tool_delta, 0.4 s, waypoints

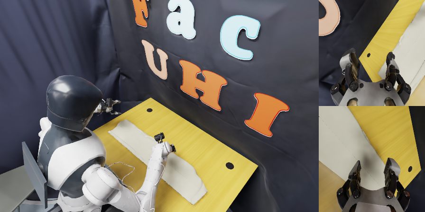R 63 1133 856, 21 78 59, 91 -38 18, 72. L -312 985 1155, 96 20 19, 3 62 -79, 80. Camera 1264, 0 64 77, 100 1 0

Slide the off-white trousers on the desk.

R530498537512494469485 L518483503495517528485
